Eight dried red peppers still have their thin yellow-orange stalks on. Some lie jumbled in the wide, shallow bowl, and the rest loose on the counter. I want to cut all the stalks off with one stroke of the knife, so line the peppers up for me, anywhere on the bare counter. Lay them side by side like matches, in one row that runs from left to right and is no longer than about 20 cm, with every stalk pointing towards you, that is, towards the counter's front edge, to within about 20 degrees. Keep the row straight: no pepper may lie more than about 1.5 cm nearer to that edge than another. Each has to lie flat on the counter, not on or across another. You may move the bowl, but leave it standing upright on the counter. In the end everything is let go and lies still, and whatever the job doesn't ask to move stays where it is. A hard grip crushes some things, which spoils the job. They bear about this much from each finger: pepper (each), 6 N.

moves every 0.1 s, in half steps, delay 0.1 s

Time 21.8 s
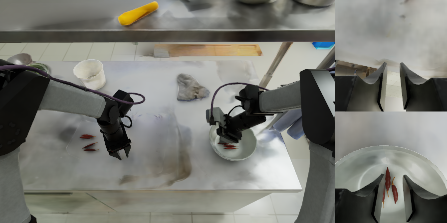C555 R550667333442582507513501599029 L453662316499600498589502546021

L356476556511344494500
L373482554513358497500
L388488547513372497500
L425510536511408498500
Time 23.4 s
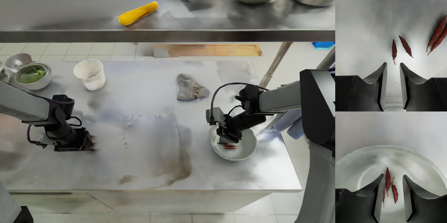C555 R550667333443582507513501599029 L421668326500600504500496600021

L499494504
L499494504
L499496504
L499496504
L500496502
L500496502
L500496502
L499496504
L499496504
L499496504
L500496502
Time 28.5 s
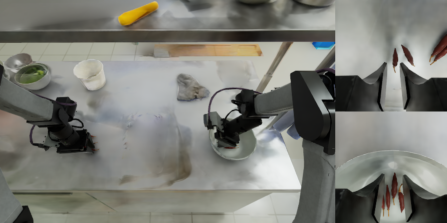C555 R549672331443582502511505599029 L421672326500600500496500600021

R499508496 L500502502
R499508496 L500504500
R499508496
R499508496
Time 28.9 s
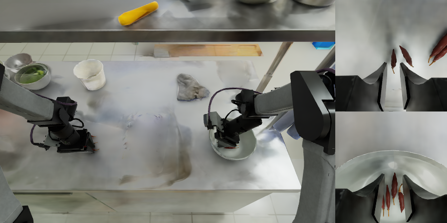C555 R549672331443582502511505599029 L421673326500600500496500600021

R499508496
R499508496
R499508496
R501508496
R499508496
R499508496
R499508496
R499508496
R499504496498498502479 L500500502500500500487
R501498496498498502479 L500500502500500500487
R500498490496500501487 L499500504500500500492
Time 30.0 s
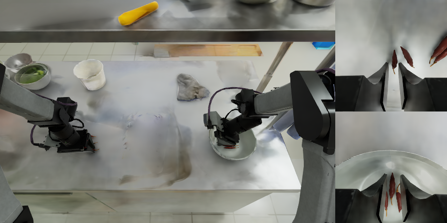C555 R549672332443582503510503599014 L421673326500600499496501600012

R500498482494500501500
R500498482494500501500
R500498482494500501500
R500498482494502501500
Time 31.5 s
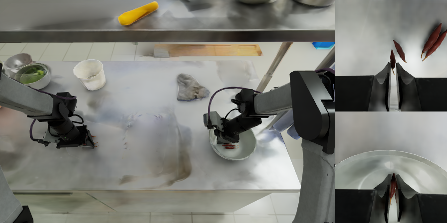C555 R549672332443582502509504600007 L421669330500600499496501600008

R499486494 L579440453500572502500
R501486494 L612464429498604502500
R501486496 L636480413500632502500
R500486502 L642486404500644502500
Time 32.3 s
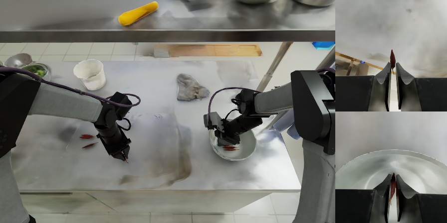C555 R549671330443582499509508599007 L461660313501600502588498547008

R500496512 L560532465500588502500
R500496512 L528552473497560505500
R498496512 L507552487497534504500
R498496512 L506542501502520498500
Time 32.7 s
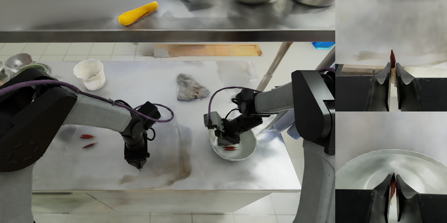C555 R549671330443582499509508599007 L472665306500600500600500505008

R498496512 L512520513507512493500
R500496510 L515508515509510494500
R499498506 L512502513507508495500
L509502508505508497500
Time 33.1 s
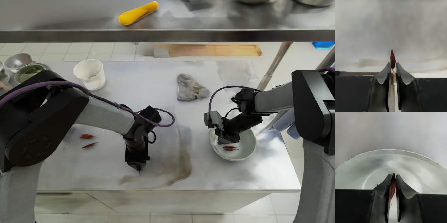C555 R549671331443582500509507599007 L472669306499600500600501502008

L509502508505506497500
L509502508505506497500
L509502506505506497500
L505502503503504496500
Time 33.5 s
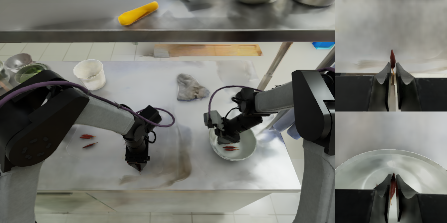C555 R549671331443582500509507599007 L472669307500600501600500500008

L504502503
hold
hold
hold
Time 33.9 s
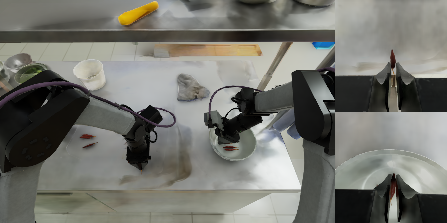C555 R549671331443582500509507599007 L473669308502600502600498498008

L496500497
L496500497
L496500497
L496500497
L496500497
hold
L496500497
hold
hold
L496500497
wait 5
L502502500500502500500
L504508503500506502500
L504512503500506502500
L503514505500506502500
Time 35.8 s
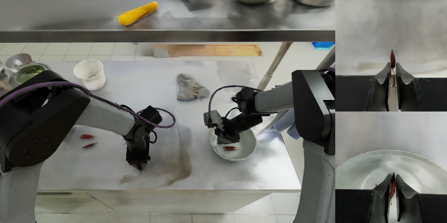C555 R548671331442582500509506599007 L473669307501600501600499498008

L505512507
L508510510500504500500
L510508512
L510508512
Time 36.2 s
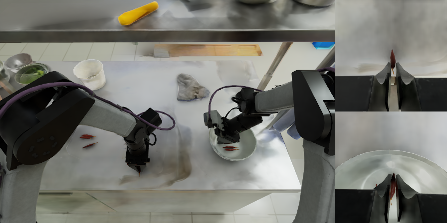C555 R548671331442582500509506599007 L472672306499600499600501497008

L512506513
L511504515502502498500
L511504515
L511502515
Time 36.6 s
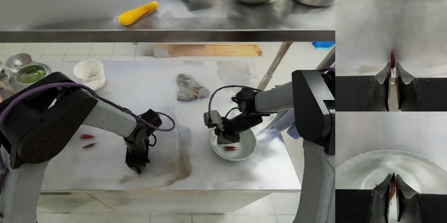C555 R548671331442582500509506599007 L471673306498600498600502497008

L513500515
L513498517
L513498517
L510500512
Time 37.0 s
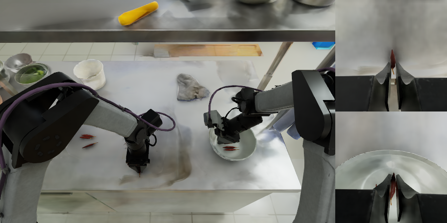C555 R548671331442582500509506599007 L472673306499600499600501497008

L505500505
hold
hold
hold
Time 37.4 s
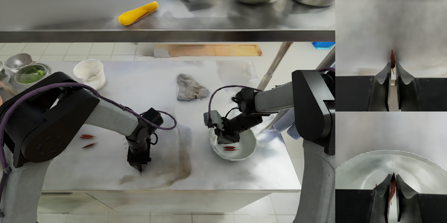C555 R548671331442582500509506599007 L473673307499600500600501496008

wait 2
L500500500500500500513
L500500500500500500513
L500500500500500500509
hold
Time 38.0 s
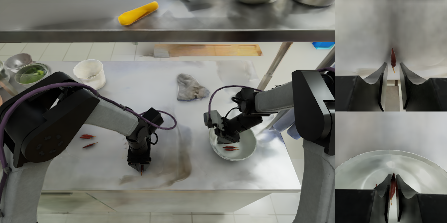C555 R548671331442582500509506599007 L473673307499600500600500496020

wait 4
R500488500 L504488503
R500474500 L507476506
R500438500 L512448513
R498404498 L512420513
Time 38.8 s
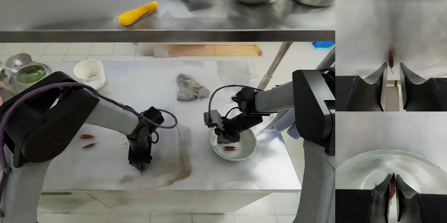C555 R548669332442582501509505599007 L474672309500600501600500496020

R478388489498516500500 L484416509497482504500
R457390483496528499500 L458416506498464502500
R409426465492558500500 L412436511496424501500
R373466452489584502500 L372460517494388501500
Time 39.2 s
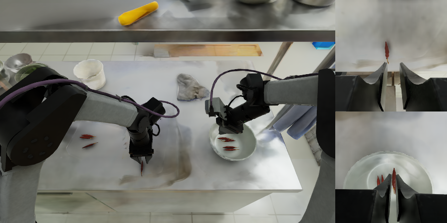C555 R544652332442581508515501599006 L474663312501600502600499502020

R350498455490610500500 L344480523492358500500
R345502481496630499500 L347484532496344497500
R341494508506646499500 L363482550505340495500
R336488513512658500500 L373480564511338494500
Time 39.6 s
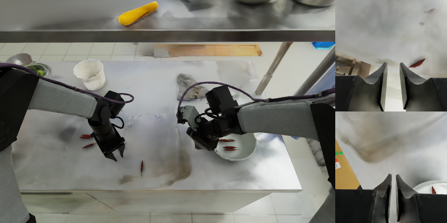C555 R520651317450584519548509587006 L449662315498600496576504564020

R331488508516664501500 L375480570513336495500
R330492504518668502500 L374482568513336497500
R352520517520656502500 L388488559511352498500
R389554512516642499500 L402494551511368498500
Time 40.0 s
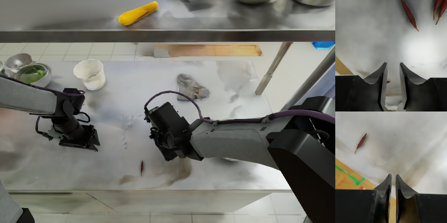C555 R491649313469585543586506551006 L427661325500600500507500600020

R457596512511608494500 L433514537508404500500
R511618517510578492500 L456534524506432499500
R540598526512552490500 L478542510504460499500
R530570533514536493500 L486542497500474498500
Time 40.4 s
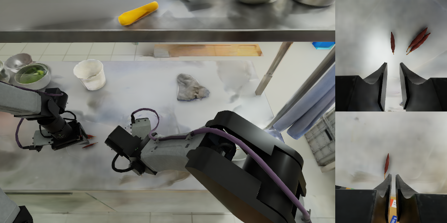C555 R477662310491585552599504511006 L418664331500600504463496593020

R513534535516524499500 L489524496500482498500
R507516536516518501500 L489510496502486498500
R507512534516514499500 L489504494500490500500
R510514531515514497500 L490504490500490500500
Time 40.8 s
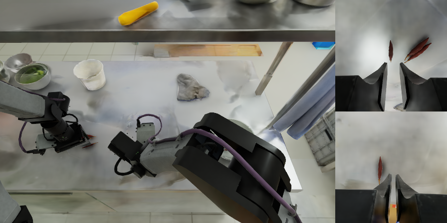C555 R478667310495585552600504504006 L417667332500600504459496591020

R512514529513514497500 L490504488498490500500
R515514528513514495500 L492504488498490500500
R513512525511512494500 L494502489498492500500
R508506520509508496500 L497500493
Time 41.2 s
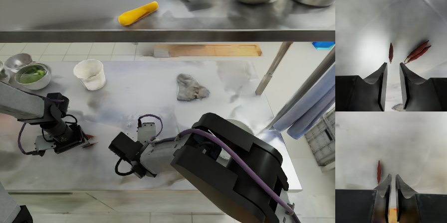C555 R479668312497584555600503501006 L417668331500600504456496590020

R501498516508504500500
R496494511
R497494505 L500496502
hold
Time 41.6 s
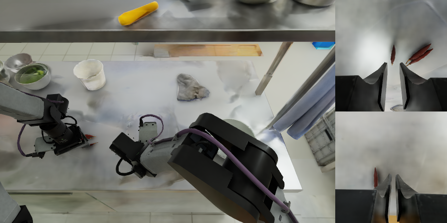C555 R480669314500581558600502498006 L417668331500600503455497589020

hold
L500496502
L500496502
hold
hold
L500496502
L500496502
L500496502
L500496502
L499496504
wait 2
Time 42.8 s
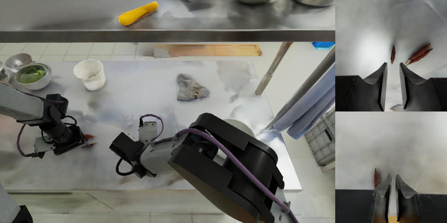C555 R480669314500581559600502498006 L416668331500600503454497589020

hold
R498486498498500500522
R498472498498500500522
R500436498498500500515
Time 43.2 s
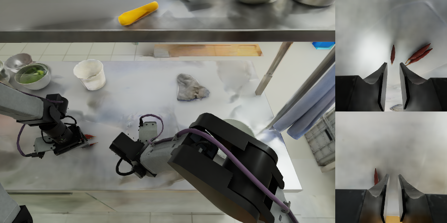C555 R480669314500581559600502498021 L416668331500600503454497589020

R498400500
R516382509500486502500
R537384518498472502500
R593426525493444496500
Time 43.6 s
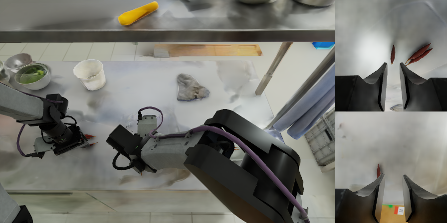C555 R480657315497581559600503500028 L416668331500600503454497589020

R638472526488420489500
R659502530486398487500
R649500539489382492500
R632490543496368497500
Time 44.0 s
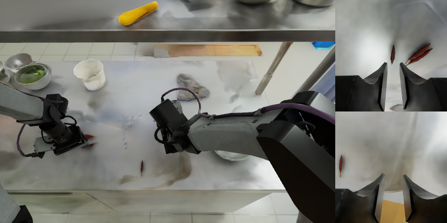C555 R507651321487586549596499527028 L416668331500600503454497589020

R624484542500360502500
R625486536500356500500
R628490524498356498500
R604508521498368500500
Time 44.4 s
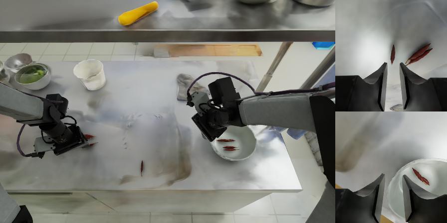C555 R536649332468588534570497572028 L416668331500600503454497589020

R587540502492380500500
R548580475487408502500
R512602460485434505500
R486588460488458510500
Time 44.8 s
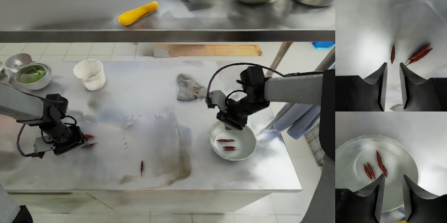C555 R555654339461590519530493595028 L416668331500600503454497589020

R475568470492472511500
R475538483496484511500
R474522487498490512500
R475518483496492511500
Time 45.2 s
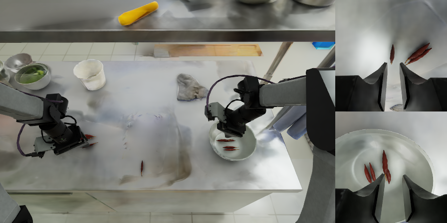C555 R555662337459591512518495598028 L416668331500600504455496589020

R476518477492494511500
R477520475490494510500
R479520473490494510500
R481518474490496510500
